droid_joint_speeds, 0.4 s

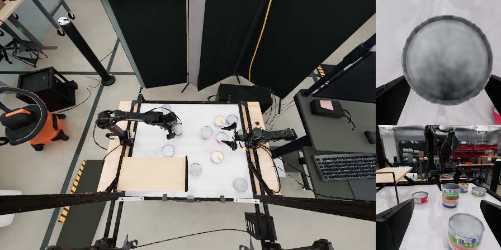R joints 9 2 0 1 15 1, 10 -218 181, 11 99 -1, 99 -11 -1, 80. L joints 14 90 57 -33 0 0, 83 112 84, 10 -40 -91, -97 -23 0, 78. Camera -305 -3 1023, 41 1 -91, 2 -100 -1

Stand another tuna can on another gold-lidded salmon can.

[0.00, 0.00, 0.00, 0.00, 0.00, 0.00, 0.00, 0.00, 0.07, -0.11, 0.18, 0.00, 0.00, 0.22]
